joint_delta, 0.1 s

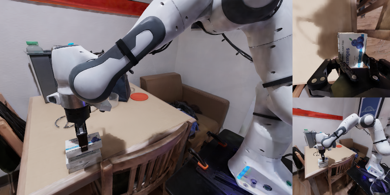R joints 32 32 17 -101 -10 131 -27, 446 487 101, -2 0 -100, -98 19 2, 61. Camera 15 572 481, 67 -61 -42, -65 -76 6

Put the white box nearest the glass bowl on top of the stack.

R512531492527482509502501
